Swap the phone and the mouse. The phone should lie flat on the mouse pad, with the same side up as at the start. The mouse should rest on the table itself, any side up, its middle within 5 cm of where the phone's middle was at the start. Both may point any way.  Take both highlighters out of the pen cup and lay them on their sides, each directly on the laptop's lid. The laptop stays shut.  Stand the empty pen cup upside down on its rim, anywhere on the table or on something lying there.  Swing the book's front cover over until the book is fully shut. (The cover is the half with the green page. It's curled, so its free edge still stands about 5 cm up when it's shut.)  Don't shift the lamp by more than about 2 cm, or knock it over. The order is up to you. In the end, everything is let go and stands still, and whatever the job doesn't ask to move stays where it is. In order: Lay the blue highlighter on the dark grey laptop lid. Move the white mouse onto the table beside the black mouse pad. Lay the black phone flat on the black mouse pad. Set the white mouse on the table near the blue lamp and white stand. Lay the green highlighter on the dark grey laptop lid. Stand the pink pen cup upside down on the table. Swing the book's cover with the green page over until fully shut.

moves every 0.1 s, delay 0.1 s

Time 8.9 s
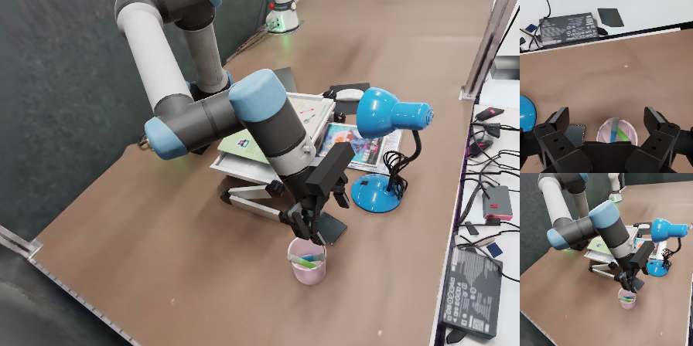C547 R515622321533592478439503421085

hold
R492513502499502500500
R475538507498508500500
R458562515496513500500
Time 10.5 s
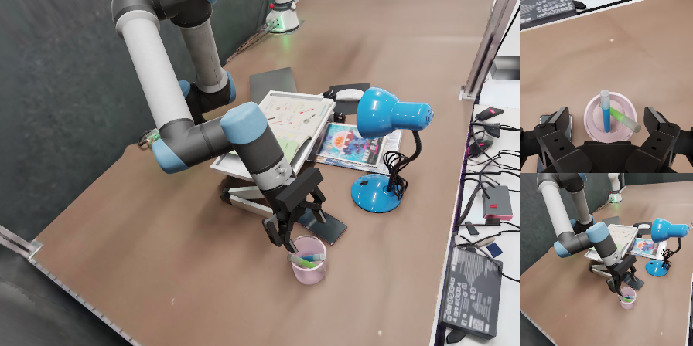C547 R502641326530591470428500430085

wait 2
R506513495500497500500
R515538487500494500500
R519551484500492500500
R517545486500493500500
R513533491500495500500
R509520495
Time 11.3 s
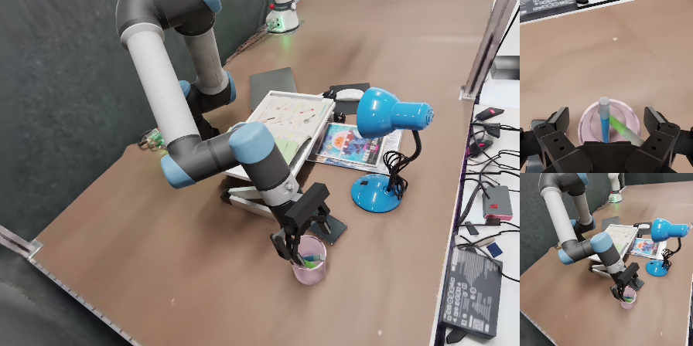C547 R505650323531591471432500427085

R506511498
R504506499
R504503500
R503502500
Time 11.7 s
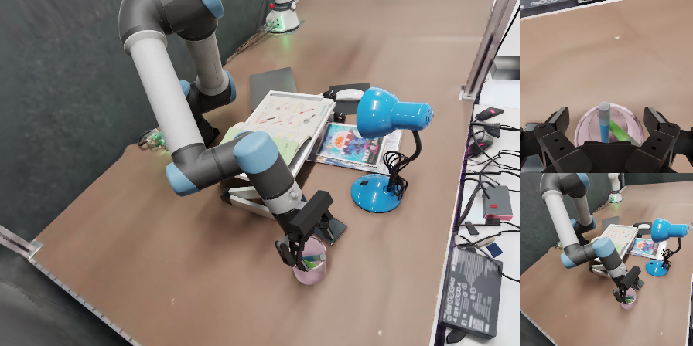C547 R507653322531591472433500426085

R502500501
hold
hold
R500499500500500500460
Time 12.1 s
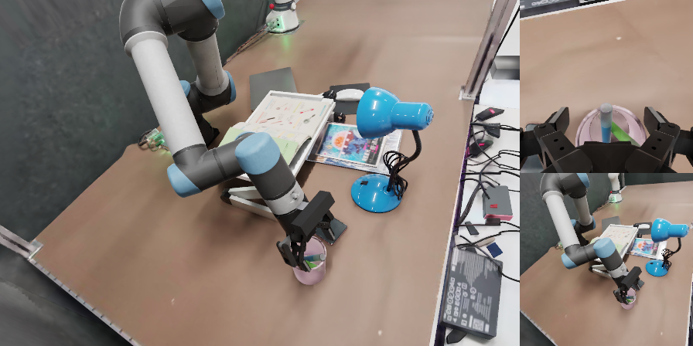C547 R507654322532591472433500426085

R500499500500500500460
R499499500500500500460
hold
R499499500500500500460
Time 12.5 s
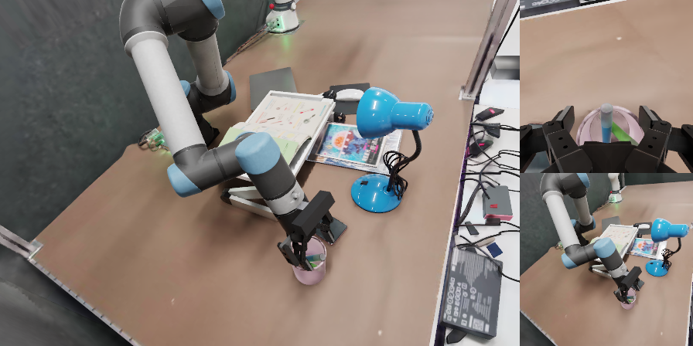C547 R507654322532591472433500425066

R499499500500500500460
R499499500500500500460
R499499500500500500460
R499499500500500500463
